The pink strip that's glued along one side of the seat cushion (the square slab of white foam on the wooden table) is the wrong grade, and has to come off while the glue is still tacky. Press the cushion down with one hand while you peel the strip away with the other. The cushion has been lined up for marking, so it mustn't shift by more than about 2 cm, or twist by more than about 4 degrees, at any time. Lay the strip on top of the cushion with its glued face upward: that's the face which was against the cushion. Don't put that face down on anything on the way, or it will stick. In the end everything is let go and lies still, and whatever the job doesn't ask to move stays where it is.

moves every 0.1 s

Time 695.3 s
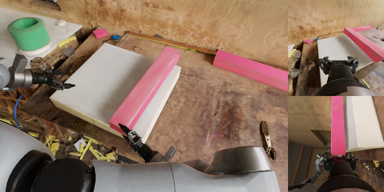C552 R476682345428502570503600500067e557599271 L419665399558561554567502426102e287602334

R473504509e496507532
R480504507e496504529
R484504504
R488505503498500501490
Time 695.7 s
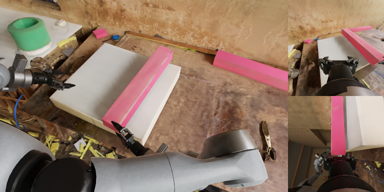C552 R469683348428502569502600500067e555601280 L419665399558561554567503426102e287602334

R489505503
R491503502e496504516
R493503502e496503516
R493503500
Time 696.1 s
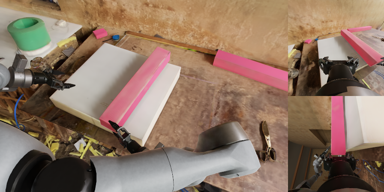C552 R466685349428502570502600498067e554603286 L419664399558561554567502426102e287602334

R494503501
R495503502
R495503502
R497502501
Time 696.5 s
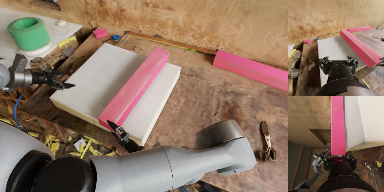C552 R464686350428502569501600499067e553604288 L419664399558561554567502426102e287602334

hold
hold
hold
R500504499
R500507499
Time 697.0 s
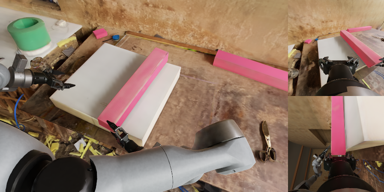C552 R463687350428502569501600498067e553605288 L419664399558561554567502426102e287602334

R500505500
R500505500
R500506500499500501490
R500506500
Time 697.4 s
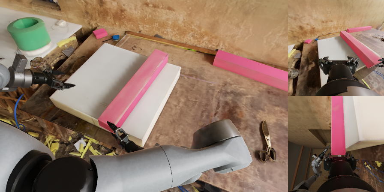C552 R463689350428502570501600498067e553606289 L419664399558561554567502426102e287602334

R500503500
hold
hold
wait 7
R500501499500500500534
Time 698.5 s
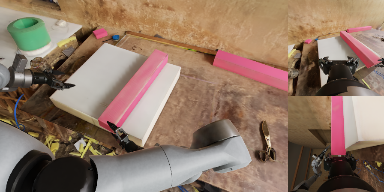C552 R463689350428502569501600498070e553607290 L419664399558561554567502426102e287602334

R500501499500500500534
R500500499500500500530
R501499501501500499512
hold
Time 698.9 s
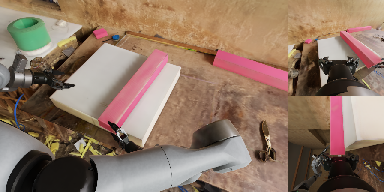C552 R463690350428502569501600497101e553607289 L419664399558561554567502426102e287602334

hold
hold
hold
R503500486
R505499473
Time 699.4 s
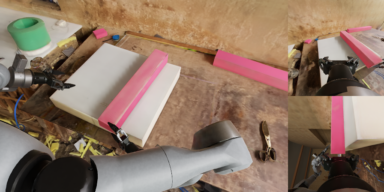C552 R464689347428502569502600498101e553606288 L419664399558561554567502426102e287602334

R510497465
R511495467
R510495474
R508494480
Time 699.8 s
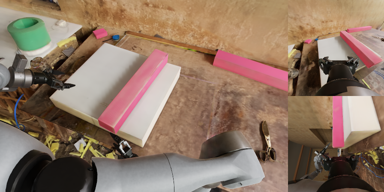C552 R468688335428503569502600498101e555604280 L419664399558561554567502426102e287602334

R508493484
R507494487
R505496490
R504496491
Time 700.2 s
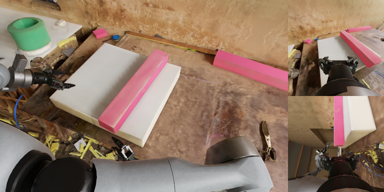C552 R470686330428503569502600498101e556602275 L419664399558561554567502426102e287602334

R503497492
R503497493
R502497494
R503496494
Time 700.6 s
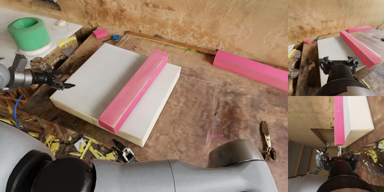C552 R472685327428503569502600498101e557600273 L419664399558561554567502426102e287602334

R502497495
R501498497
hold
hold
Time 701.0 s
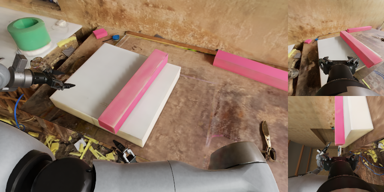C552 R472685326428503570502600498101e557600272 L419664399558561554567502426102e287602334

hold
hold
hold
hold
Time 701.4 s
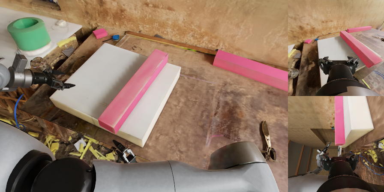C552 R472684326428502570501600498101e557600272 L419664399558561554567502426102e287602334

hold
hold
hold
hold
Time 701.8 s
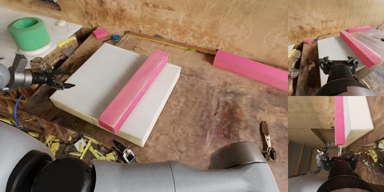C552 R472684326428502570501600498101e557600272 L419664399558561554567502426102e287602334

hold
hold
hold
hold
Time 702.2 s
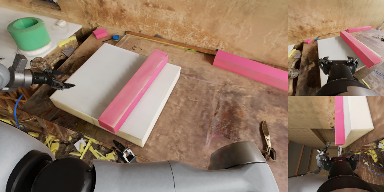C552 R472684326428502570501600498101e557600272 L419664399558561554567502426102e287602334

done
